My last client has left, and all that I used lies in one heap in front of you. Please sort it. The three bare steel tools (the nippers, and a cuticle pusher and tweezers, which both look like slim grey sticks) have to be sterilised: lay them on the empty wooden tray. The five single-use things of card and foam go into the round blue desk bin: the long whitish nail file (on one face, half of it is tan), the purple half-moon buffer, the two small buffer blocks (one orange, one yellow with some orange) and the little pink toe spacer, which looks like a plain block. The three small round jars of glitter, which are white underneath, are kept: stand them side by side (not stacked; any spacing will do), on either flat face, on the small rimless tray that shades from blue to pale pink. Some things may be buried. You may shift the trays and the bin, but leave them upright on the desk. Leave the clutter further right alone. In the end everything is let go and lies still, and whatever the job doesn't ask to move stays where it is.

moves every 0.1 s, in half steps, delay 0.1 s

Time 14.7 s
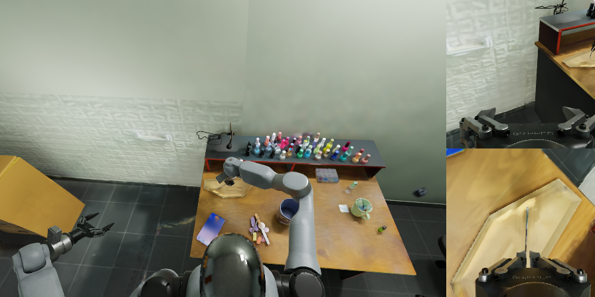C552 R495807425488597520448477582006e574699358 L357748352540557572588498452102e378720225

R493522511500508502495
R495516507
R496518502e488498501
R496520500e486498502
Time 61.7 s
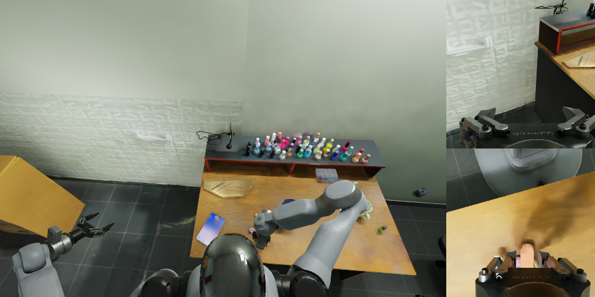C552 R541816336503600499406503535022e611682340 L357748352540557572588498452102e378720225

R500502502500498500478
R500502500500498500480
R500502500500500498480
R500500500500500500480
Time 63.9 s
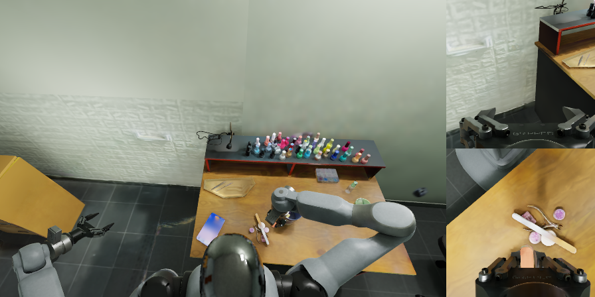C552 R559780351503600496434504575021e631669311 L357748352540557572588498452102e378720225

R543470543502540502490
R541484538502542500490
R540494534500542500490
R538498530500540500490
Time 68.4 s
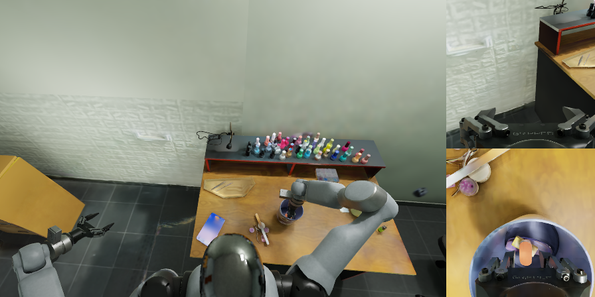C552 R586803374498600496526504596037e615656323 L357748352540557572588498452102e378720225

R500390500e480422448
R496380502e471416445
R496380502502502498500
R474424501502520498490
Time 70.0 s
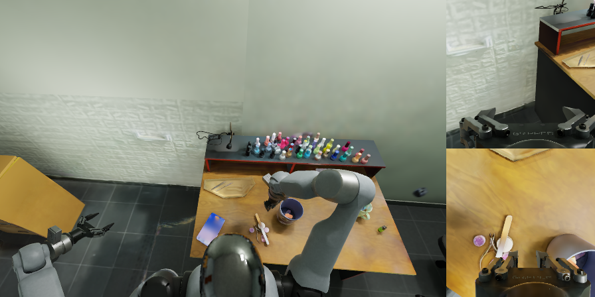C552 R556785373496600500587504549027e584635326 L357748352540557572588498452102e378720225

R471566491498520500500
R481540494498510500500
R485534494498510498500e523536525
R482536498500514500500e533544526
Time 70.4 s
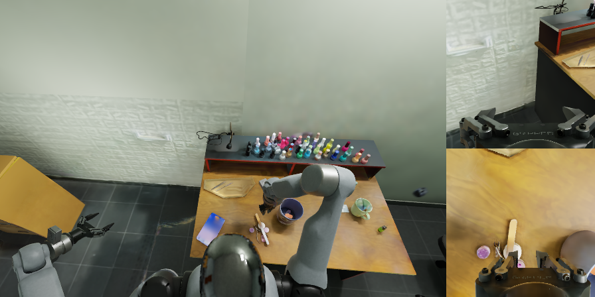C552 R552796372498600500593502537027e578641335 L357748352540557572588498452102e378720225

R475540491498512502500
R483526496498508500500
R488522497498506500500e530534515
R490520499e542538511
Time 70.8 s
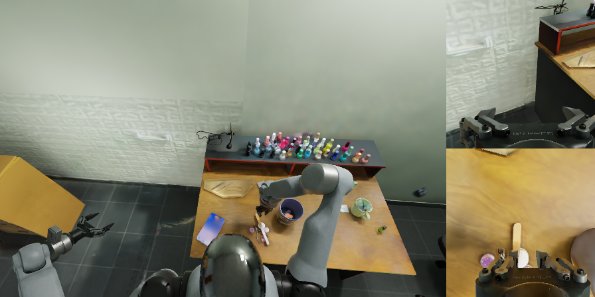C552 R549801372498600500595502530027e582647339 L357748352540557572588498452102e378720225

R487520493498506502500
R487514495
R492512497500504500500e525524507
R492512497e531528506
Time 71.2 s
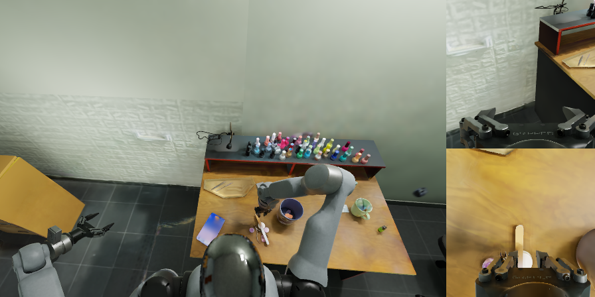C552 R548804372498600500596502527027e586652341 L357748352540557572588498452102e378720225

R491514495498504502500
R492512497500504502500
R496508498
R498504496e518516502
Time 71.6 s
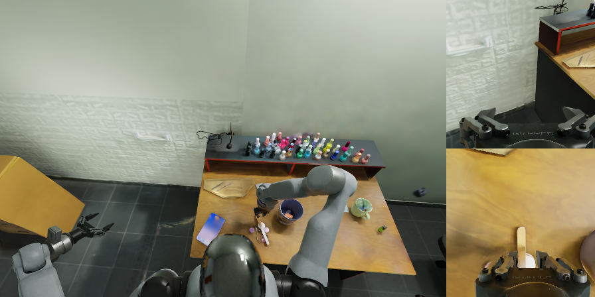C552 R547806372497600500597503524027e589655342 L357748352540557572588498452102e378720225

R498504496e518514500
R496504496
R498502496
hold
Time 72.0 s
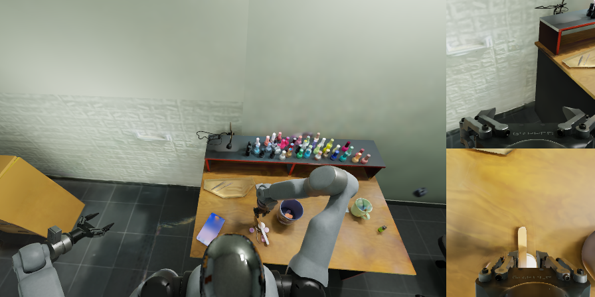C552 R547807371496600500597503524027e591658342 L357748352540557572588498452102e378720225

hold
R491522507498498500500
R484542514498496500500
R487546512
R495538507e516548516
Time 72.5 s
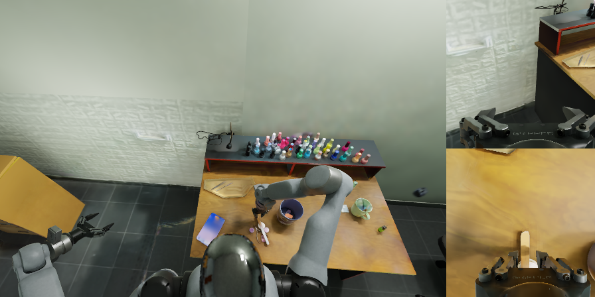C552 R545813373496600499597504526027e590662345 L357748352540557572588498452102e378720225

R498522502500500500473e521534506
R498508500500500502473
R498500502502500500483
R500500500500500500487
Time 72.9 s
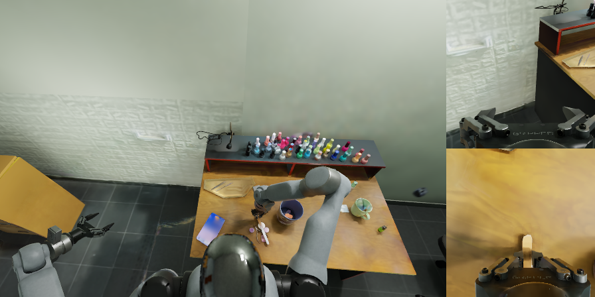C552 R545816373497600499596503526014e591666346 L357748352540557572588498452102e378720225

R500500500500500500487
R500500500500500500487
R500474502
R500448502
R498434504
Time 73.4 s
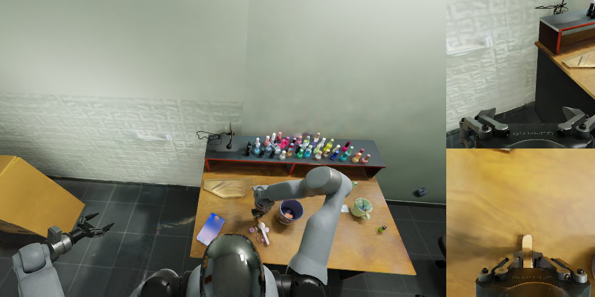C552 R545811373497600499596503526014e592663345 L357748352540557572588498452102e378720225

R498434502e525464469
R500460500e520482480
R498486500
hold
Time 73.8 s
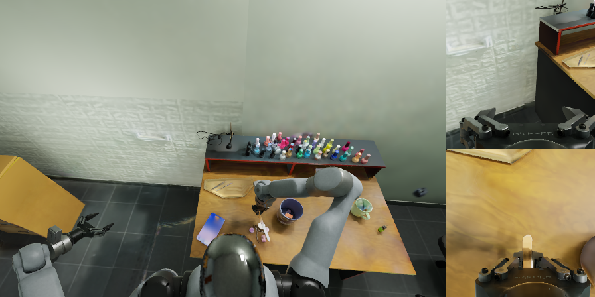C552 R544803373497600499596503526014e595658340 L357748352540557572588498452102e378720225

hold
hold
R508476501508498503490
R517452504517494506490
R525424505527490509490
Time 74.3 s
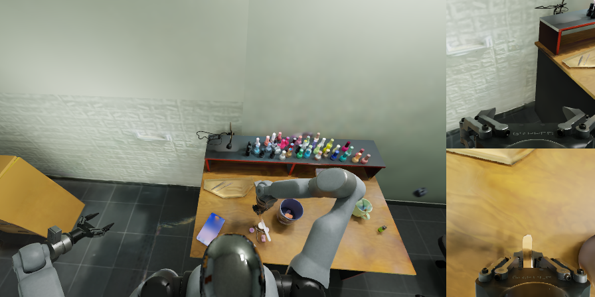C552 R545800374495600503596503528014e598656337 L357748352540557572588498452102e378720225

R529408505531488510490
R528400501532488512490
R529398503534488514490
R530400502534488516490
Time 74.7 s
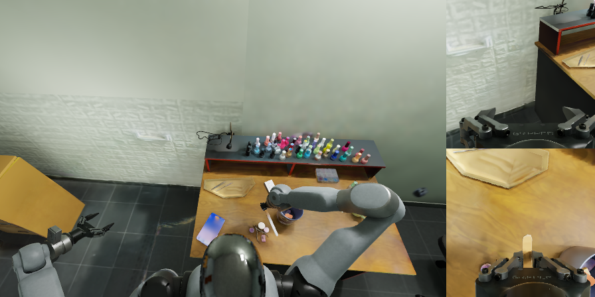C552 R552778377486595528592502539014e617650312 L357748352540557572588498452102e378720225

R530404502532488516490e579508348
R529412505532488516490e565522351
R533418506532488516490
R531432504530490519490
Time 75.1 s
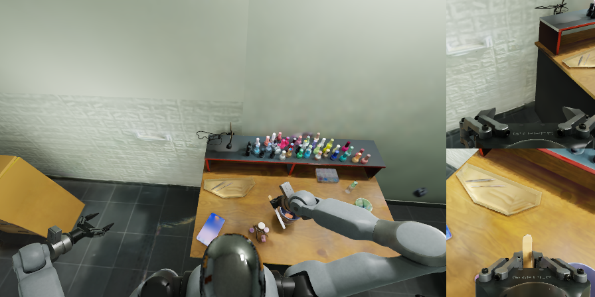C552 R559760378472584547587502549014e631653283 L357748352540557572588498452102e378720225

R529440509531490521490e524540376
R529452507531488521490e494500398
R543462507530490517490
R543472507528492519490
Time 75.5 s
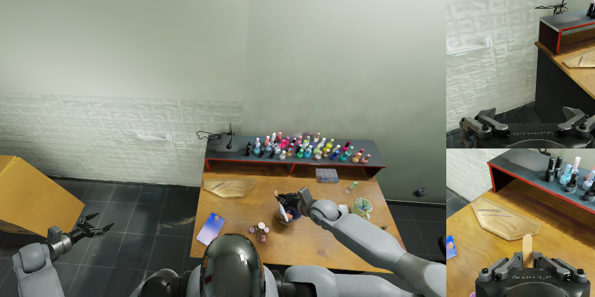C552 R563749379455566560581503558014e636660262 L357748352540557572588498452102e378720225

R545478509528492519490
R547482509526490519490
R547484509527490521490
R548484511527490521490
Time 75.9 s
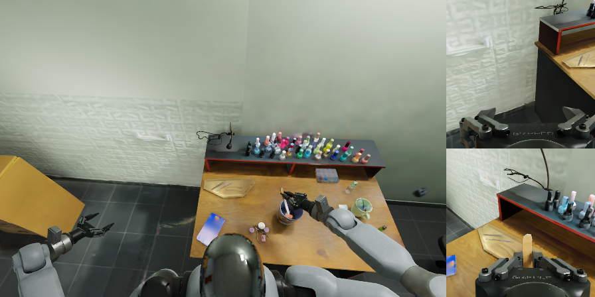C552 R569743381440544567575501566014e635661256 L357748352540557572588498452102e378720225

R543486509525490521490
R544490511525490521490
R542498511525490521490
R531532510516494514490
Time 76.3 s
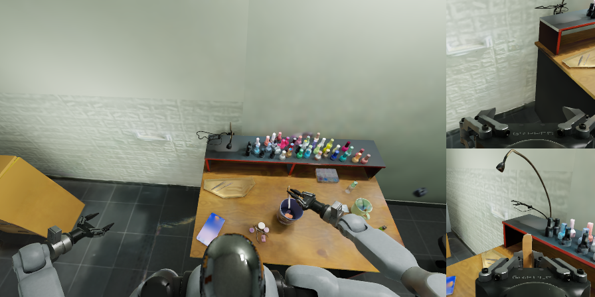C552 R576739381429520567569500573014e639669258 L357748352540557572588498452102e378720225

R519560510507498509490
R507572505
R502574504
R500572504
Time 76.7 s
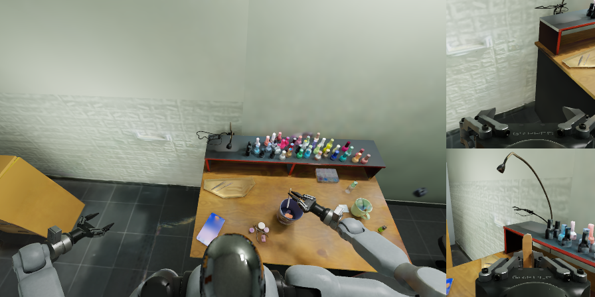C552 R578751383427515567568501574014e643681263 L357748352540557572588498452102e378720225

R500570504
R502544502
R502538502
R502540504
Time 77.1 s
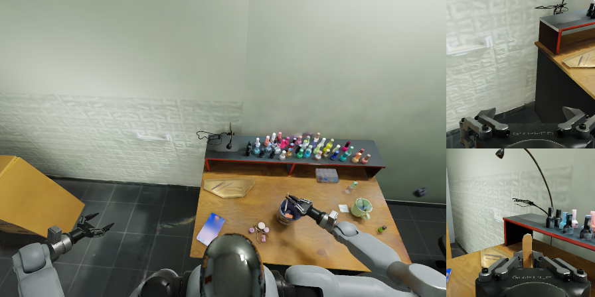C552 R577761383427515567568500574014e644689267 L357748352540557572588498452102e378720225

R500544502
R502530502
R502524502
R502522502
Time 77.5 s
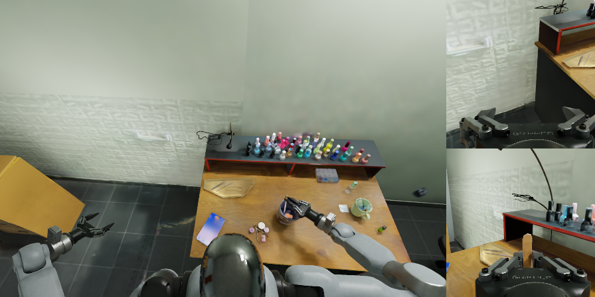C552 R577767384427515567568501574014e645694268 L357748352540557572588498452102e378720225

R502522500
R502518500
R502516500
R502514502
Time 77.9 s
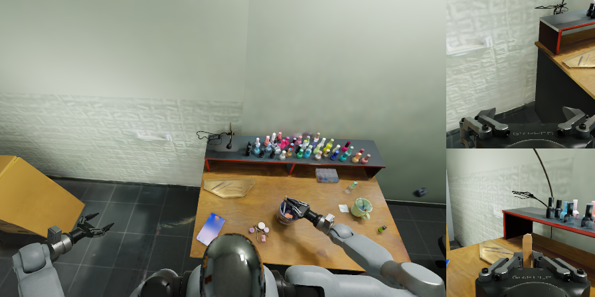C552 R577771384427515567568501574014e645696269 L357748352540557572588498452102e378720225

R502514502
R502514500
R502510500
R502506500500502498536
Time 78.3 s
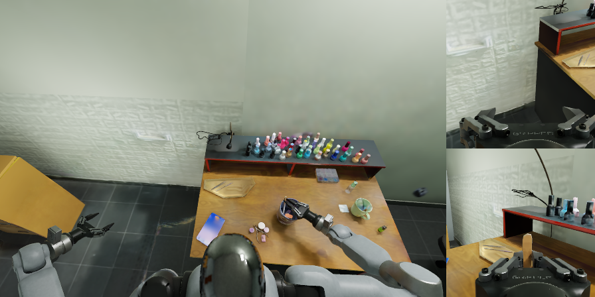C552 R577773384427515567568501573014e645698270 L357748352540557572588498452102e378720225

R502504500500502498536
R500502498500500500531
R504502498500500500512
R504502498
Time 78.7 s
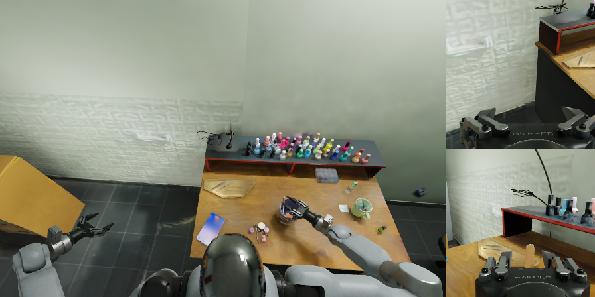C552 R577773384428515567568501573048e645698270 L357748352540557572588498452102e378720225

hold
hold
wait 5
R516492486
R531482470
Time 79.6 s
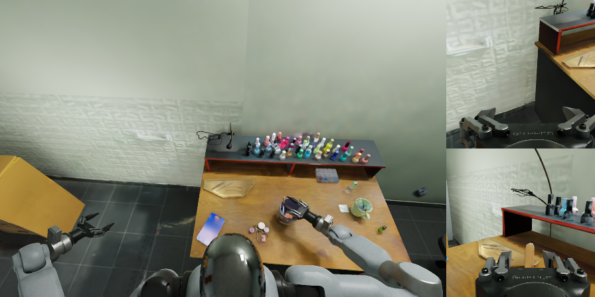C552 R578772383428514568568501573048e645696269 L357748352540557572588498452102e378720225

R529480456493494493500
R516482450489488489500
R488486463486484484500
R463498476481480478500
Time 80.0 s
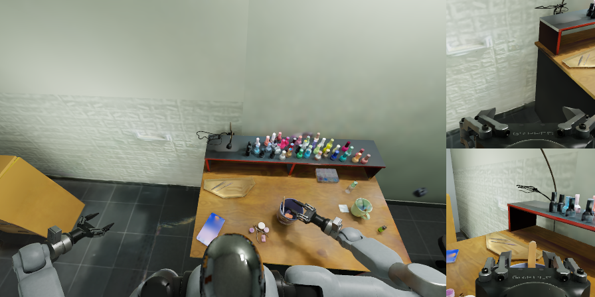C552 R582771374425526561564501577048e644686266 L357748352540557572588498452102e378720225

R448494482483476476500
R450492484485476476500
R450492484485476476500
R448492484487476475500
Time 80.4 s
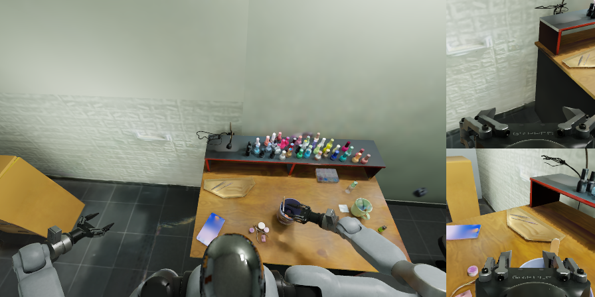C552 R572772370423548543551503586048e643683265 L357748352540557572588498452102e378720225

R448492486489476473500
R446494484489476475500
R444500486489476475500
R444510486491476473500
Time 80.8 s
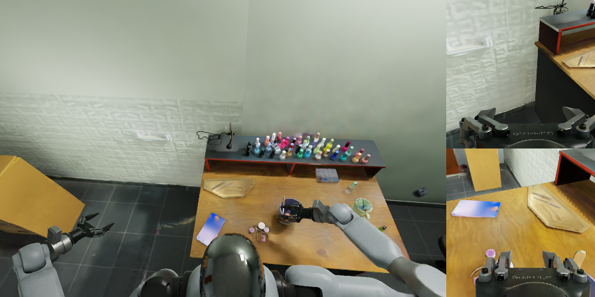C552 R564775366430567525536503593048e644690267 L357748352540557572588498452102e378720225

R442520487493476475500
R442528487493476477500
R444536486495478476494
R442538489497478476494
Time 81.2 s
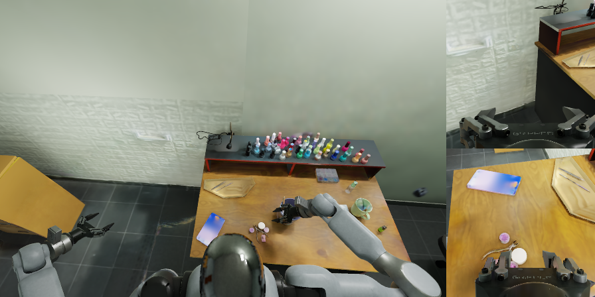C552 R555783362443582510522503598047e644710275 L357748352540557572588498452102e378720225

R444542486495478476495
R442544487495478478500
R446546486497478476500
R450544484499480476500
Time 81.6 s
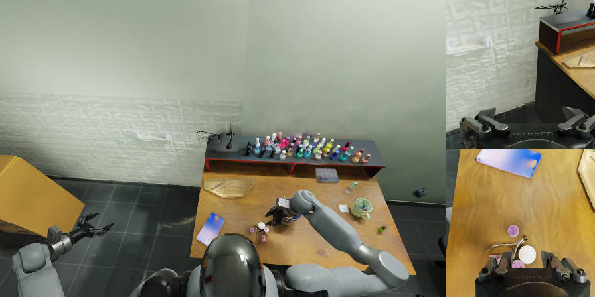C552 R545793359457590500507504600043e640721290 L357748352540557572588498452102e378720225

R475528491500488480500e497344611
R485530490499488476500e478328623
R491536491501488472500e461334627
R499538490503488471500e448350621
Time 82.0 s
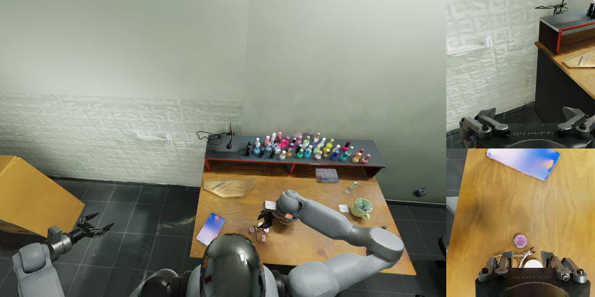C552 R538797357463593497501504600043e638708305 L357748352540557572588498452102e378720225

R507534493503488473500e443378601
R512518497502492482500e461426559
R502510498501494490500
R494510499501494492500
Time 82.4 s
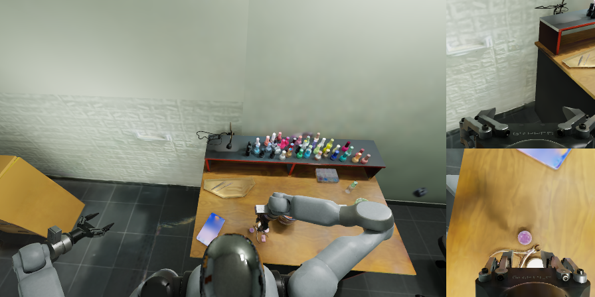C552 R538803356476597496496503600043e630689321 L357748352540557572588498452102e378720225

R492510497501494494500
R494508499501496494500
R494508499499496494500e470468532
R494506499499494494500
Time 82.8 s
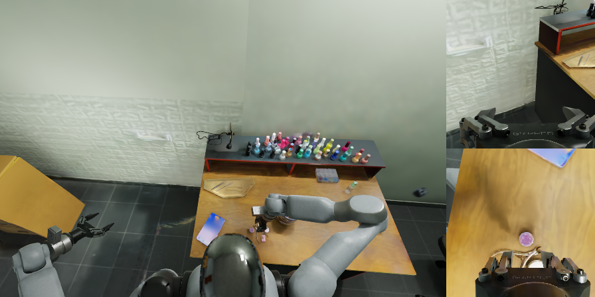C552 R536805355480598495493504600043e625685327 L357748352540557572588498452102e378720225

R496506500501496494500
R496504500e472470521
Re480472514
hold
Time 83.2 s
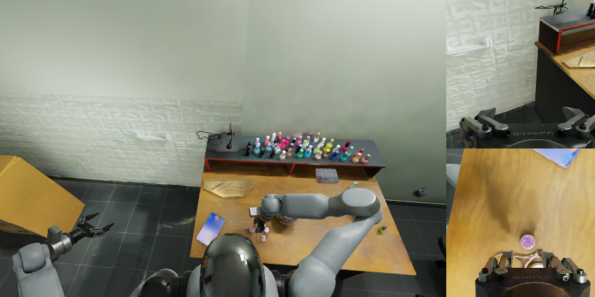C552 R535806355483598495491504600043e620681331 L357748352540557572588498452102e378720225

hold
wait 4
R488514499500496500500
R478530501500492500500
R480542498500494500500e460504539
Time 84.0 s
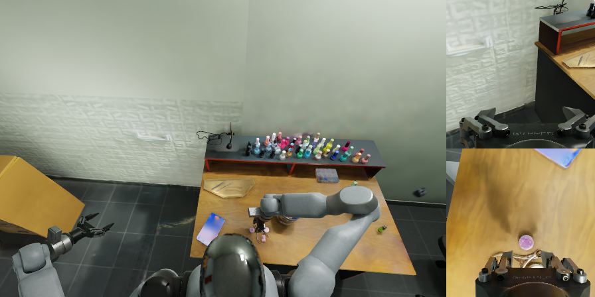C552 R533809355483598495488503599043e617680334 L357748352540557572588498452102e378720225

R486548498e460500537
R498540496
R500530496
R498516498498500500460e481494512
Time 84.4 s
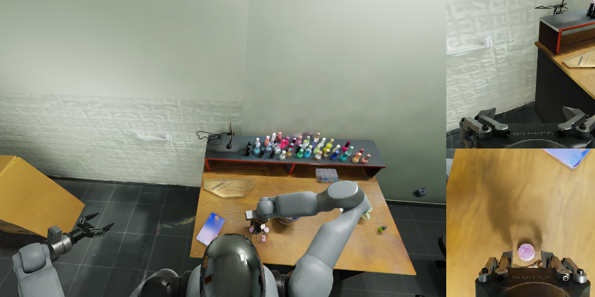C552 R531816355483598495488503599043e611681339 L357748352540557572588498452102e378720225

R500506498498498500460e483488510
R502500502500498498469
R502500500500500500475
R500500500500500500475
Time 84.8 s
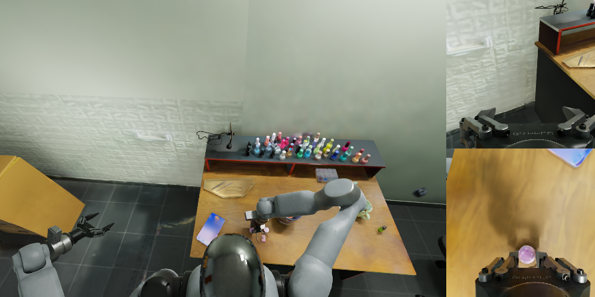C552 R531817355483598494487504599026e610680340 L357748352540557572588498452102e378720225

R500500500500500500475
R500484500
R500468500
R500448500
R498438500e490432483
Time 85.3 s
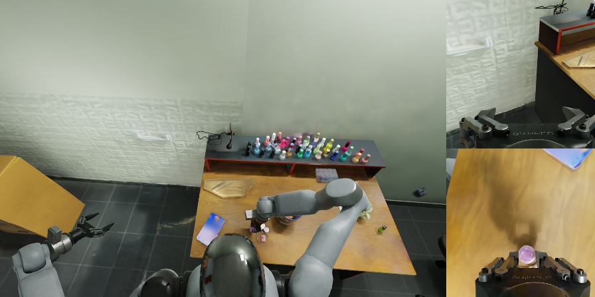C552 R532812354484598494487504599026e610676339 L357748352540557572588498452102e378720225

R498444502e480426486
R502454504
R502476498
R500492498
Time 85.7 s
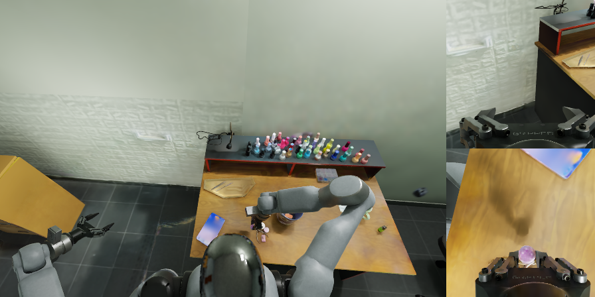C552 R531803355483598494487504599026e608667336 L357748352540557572588498452102e378720225

hold
Re494492501
Re494492501
hold
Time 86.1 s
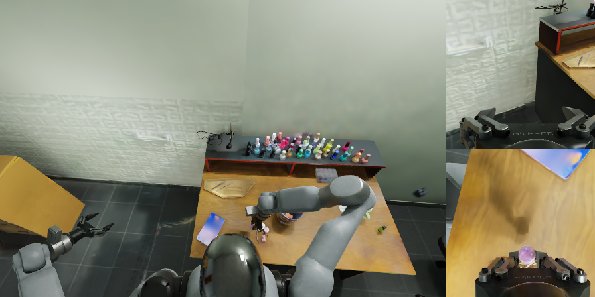C552 R531803355483598494487504599026e608666336 L357748352540557572588498452102e378720225

hold
hold
R475500497500494502490
R453500495500488502490
R437500493500482502490e434484536
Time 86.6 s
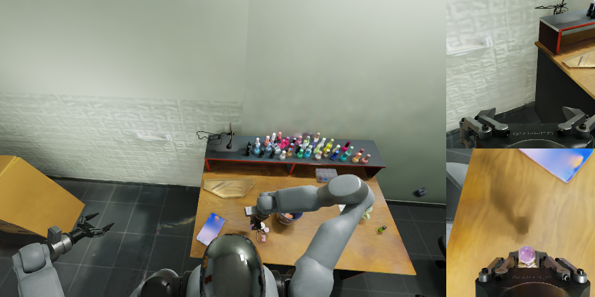C552 R527802354483598494483503598026e604665339 L357748352540557572588498452102e378720225

R433500494498480504490e426480537
R435500496500480502490
R437502497500482502490
R433502492498480502490
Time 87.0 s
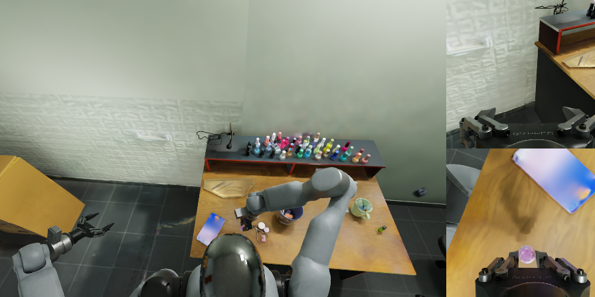C552 R514802352482598491469503595026e591664345 L357748352540557572588498452102e378720225

R433502494498480502490e439502525
R429500494500480504490
R431500494500480504490
R433500492498480502490
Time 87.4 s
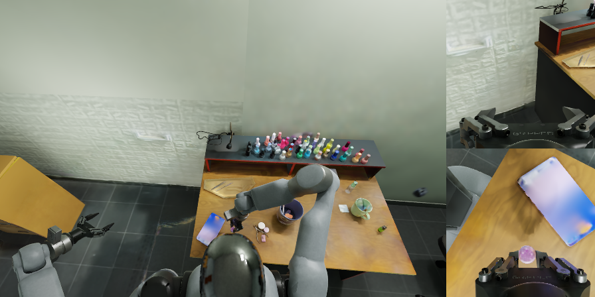C552 R500802350481597487456503590026e580665350 L357748352540557572588498452102e378720225

R431502494498480502490
R429502496498480504490e464538522
R431502494498482504490e472546521
R429500492496484504490
